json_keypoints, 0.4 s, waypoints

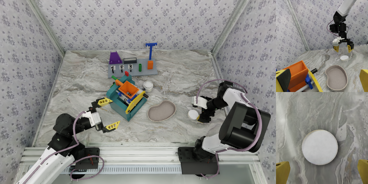R 223 -345 58, 10 33 -94, 97 -25 2, 83. L 136 103 261, 35 -93 8, -89 -36 -28, 85. Camera -112 -3 855, 50 1 -86, 0 -100 -1
{"right": {"points": [211.1, -384.0, 170.7, 172.8, -332.3, 57.0, 273.1, -357.6, 58.7]}, "left": {"points": [94.3, 215.0, 251.5, 89.4, 84.1, 246.0, 183.3, 121.8, 275.4]}}

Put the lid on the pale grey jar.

{"right": {"points": [211.3, -375.7, 151.0, 170.5, -323.6, 38.3, 271.1, -348.3, 38.0]}, "left": {"points": [94.3, 215.0, 251.6, 89.1, 84.0, 246.1, 183.5, 122.0, 275.7]}}
